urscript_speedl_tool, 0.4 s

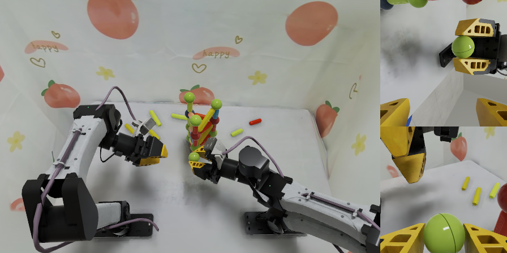R 6 655 287, -90 20 39, 41 8 91, 33. L -98 629 281, 85 51 -12, 50 -86 -9, 58. Camera 829, -1 85 52, 100 1 0

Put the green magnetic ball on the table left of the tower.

speedl(in_tool([0.016, -0.040, 0.043, 0.25, 0.09, -0.11]), a=5) # right
rq_move(179) # right
speedl(in_tool([-0.036, 0.006, 0.023, -0.09, -0.09, -0.16]), a=5) # left
rq_move(98) # left
